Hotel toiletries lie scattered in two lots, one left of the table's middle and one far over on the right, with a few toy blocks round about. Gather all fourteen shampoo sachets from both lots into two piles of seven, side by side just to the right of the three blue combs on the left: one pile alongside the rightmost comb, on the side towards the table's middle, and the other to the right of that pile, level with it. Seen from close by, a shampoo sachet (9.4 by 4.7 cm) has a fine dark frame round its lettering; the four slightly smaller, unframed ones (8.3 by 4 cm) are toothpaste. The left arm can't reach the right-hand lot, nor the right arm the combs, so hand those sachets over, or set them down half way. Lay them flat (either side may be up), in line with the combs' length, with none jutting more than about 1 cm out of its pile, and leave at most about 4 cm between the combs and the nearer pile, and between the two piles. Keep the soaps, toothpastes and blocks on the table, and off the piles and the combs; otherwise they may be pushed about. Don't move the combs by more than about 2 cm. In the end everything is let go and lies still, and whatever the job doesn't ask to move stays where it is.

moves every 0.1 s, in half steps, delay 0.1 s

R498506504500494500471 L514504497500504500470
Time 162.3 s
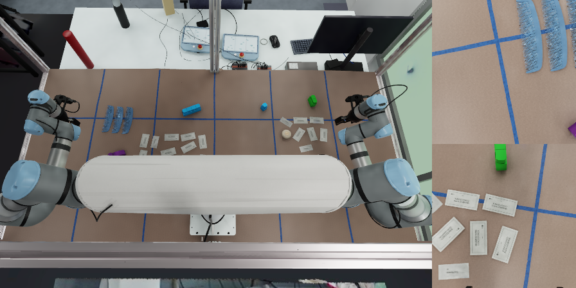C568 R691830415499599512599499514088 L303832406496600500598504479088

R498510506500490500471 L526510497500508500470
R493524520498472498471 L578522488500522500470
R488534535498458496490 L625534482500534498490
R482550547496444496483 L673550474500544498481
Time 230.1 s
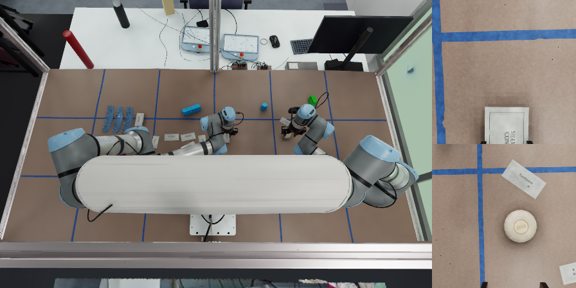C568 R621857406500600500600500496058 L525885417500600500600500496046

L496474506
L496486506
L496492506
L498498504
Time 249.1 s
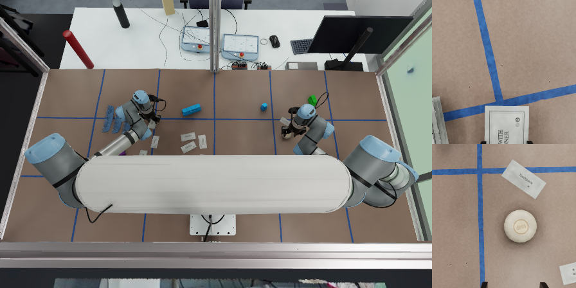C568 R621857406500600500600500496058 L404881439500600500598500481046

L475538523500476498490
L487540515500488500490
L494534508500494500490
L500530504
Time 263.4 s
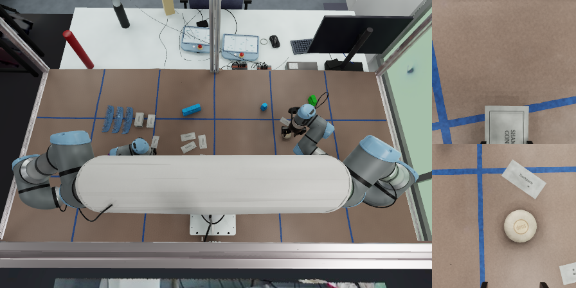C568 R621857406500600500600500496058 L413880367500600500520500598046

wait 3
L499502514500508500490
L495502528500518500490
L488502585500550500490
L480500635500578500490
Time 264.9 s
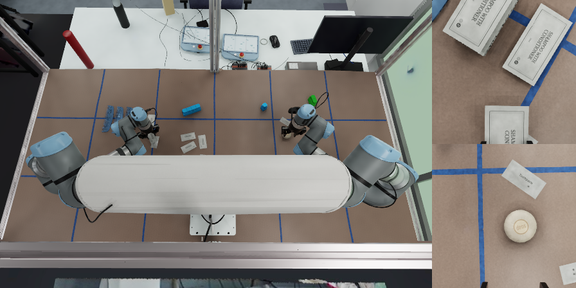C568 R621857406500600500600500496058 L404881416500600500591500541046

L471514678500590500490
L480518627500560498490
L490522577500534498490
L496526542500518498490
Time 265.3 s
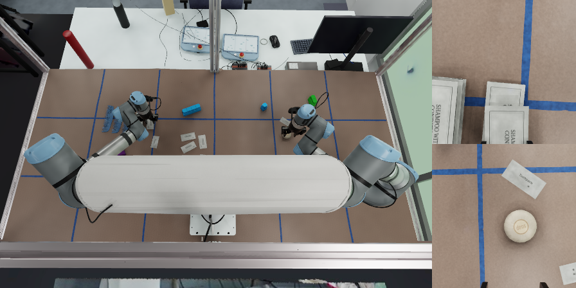C568 R621857406500600500600500496058 L400883438500600500600500502046

L499524522500508500490
L501520512
L502514506500502500514
L504510504500502500513
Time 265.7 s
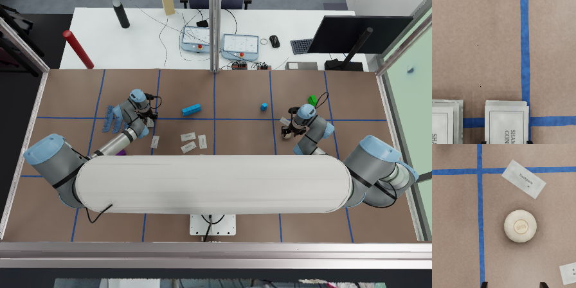C568 R621857406500600500600500496058 L399886442500600500600500497046

L504506502500502500513
L506504500500500500513
L506502500500500500512
L506500500
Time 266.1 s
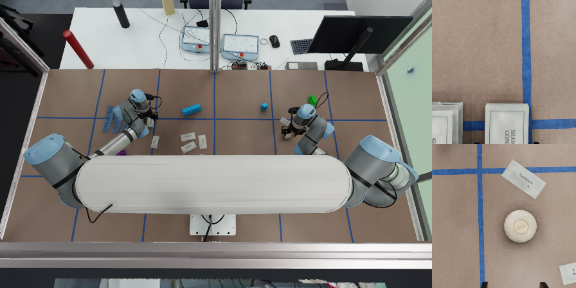C568 R621857406500600500600500496058 L399886442500600500600500497059

L504500500
hold
hold
hold
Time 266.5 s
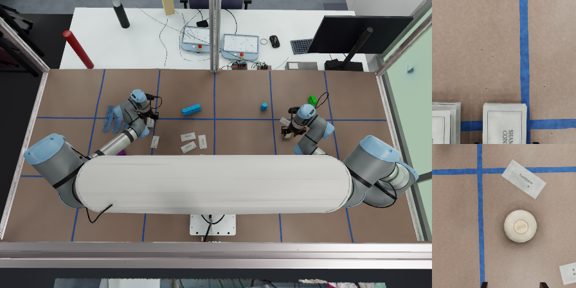C568 R621857406500600500600500496058 L400886442500600500600500497059

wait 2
L500482500
L500464500
L512458491500508500500
L521456485500514500500
L566468451500536500500
L608478421500556500500
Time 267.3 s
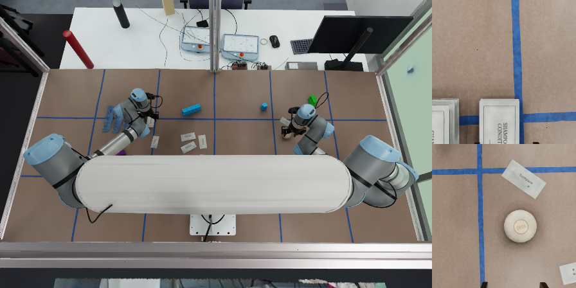C568 R621857406500600500600500496058 L402882442500600500600500494059

L653490389500574500500
L682494367500586500500
L699498354500594500500
L709498348500598500500
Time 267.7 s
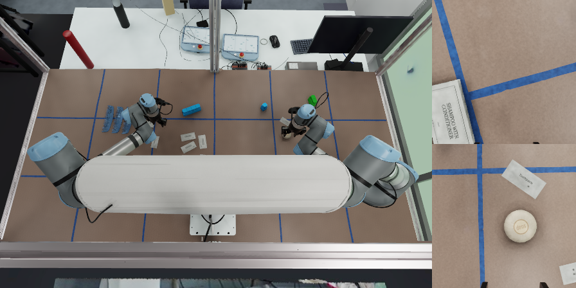C568 R621857406500600500600500496058 L418881430500600500594500467059

L715500345500598500500
L715504345500600500500
L697520358500590500500
L680532371500580498500
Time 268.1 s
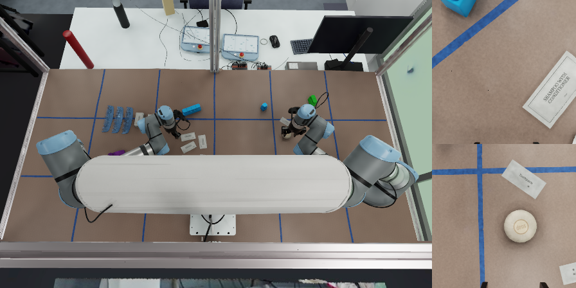C568 R621857406500600500600500496058 L443881412499600500574500432059

L635540401500558498500
L597542429500538498500
L558532457500522500500
L533522476500512500500
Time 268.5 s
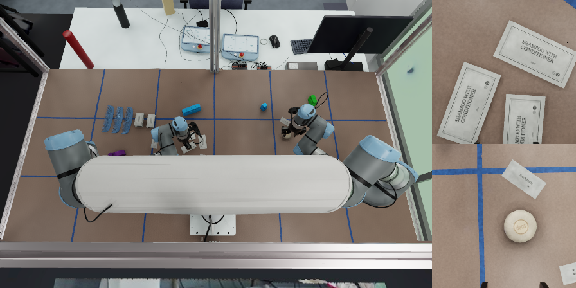C568 R621857406500600500600500496058 L461885399500600500553500415059

L517512489
L508506496
L504504498
hold
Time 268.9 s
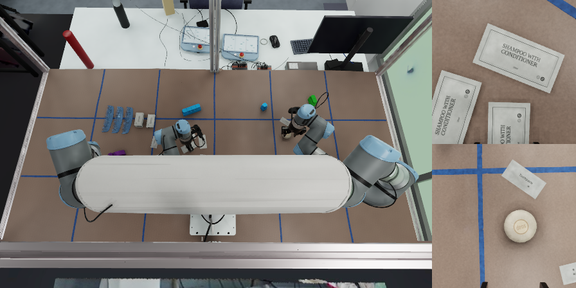C568 R621857406500600500600500496058 L464887397500600500550500413059

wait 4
L500506500
L502514500500502500500
L502514500
L502512500
L502508500
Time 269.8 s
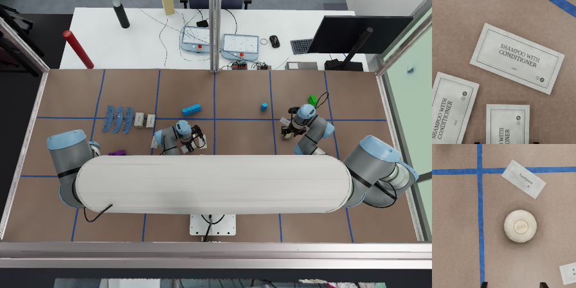C568 R621857406500600500600500496058 L464889397500600500549500413059

hold
L502500500500500500480
L500498500500500500480
L500496500500500500474
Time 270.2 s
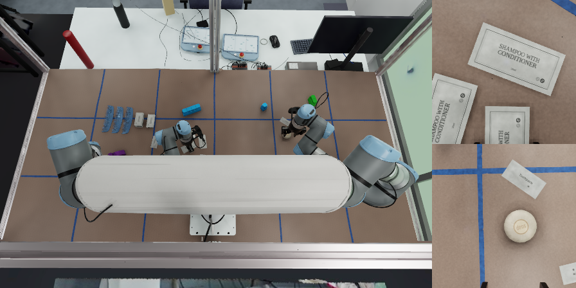C568 R621857406500600500600500496058 L464889397500600500549500413059

L500496500500500500474
L500484498500500500479
L500472498500500500482
L500450498500500500478
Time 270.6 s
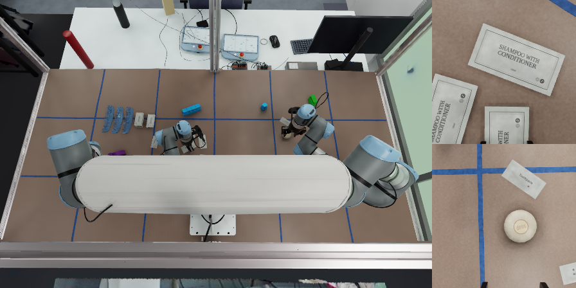C568 R621857406500600500600500496058 L465889397500600500548500413046

L498434500500500500478
L494444502500500500479
L494458502
L494474502
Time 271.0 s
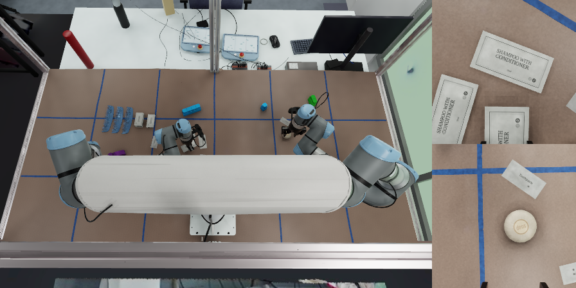C568 R621857406500600500600500496058 L465883397500600500548500412046

L496486502
L496492502
L496496502
hold
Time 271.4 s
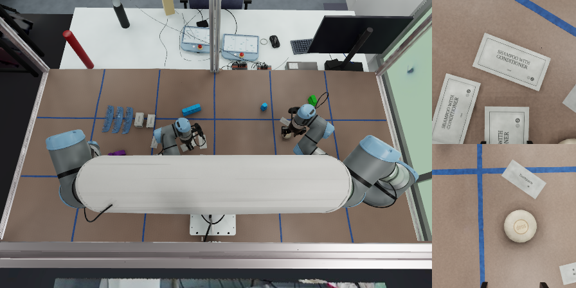C568 R621857406500600500600500496058 L465880397500600500548500412046

hold
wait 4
L488502509500492500490
L477502517500486500490
L428502550500462500490
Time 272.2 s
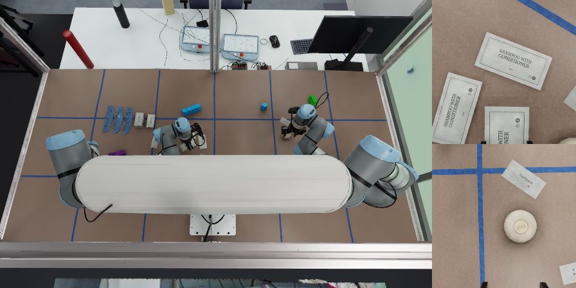C568 R621857406500600500600500496058 L464880397500600500549500413046

L386500582500442500490
L343500612500424500490
L314500631500412500490
L295500644500406500490
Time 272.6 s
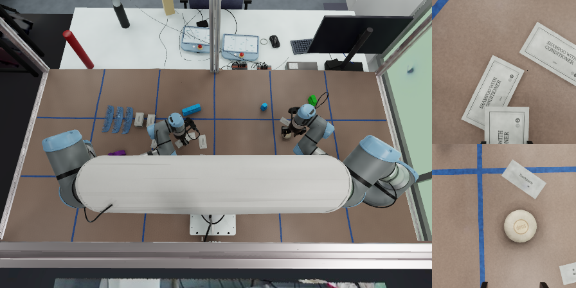C568 R621857406500600500600500496058 L453880406500600500566500425046

L285498649500402500490
L281498651500400500490
L281498653500400500490
L298504640500408500490
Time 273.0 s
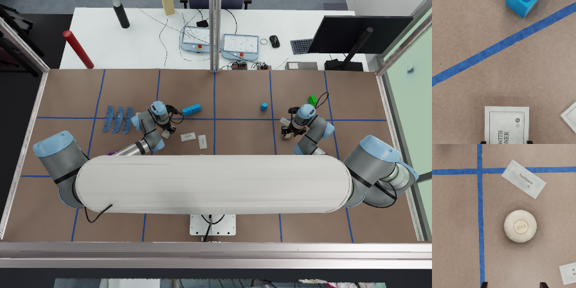C568 R621857406500600500600500496058 L428881423500600500590500456046

L316508627500418500490
L360514595500442500490
L401518567500460500490
L442520541500478500490
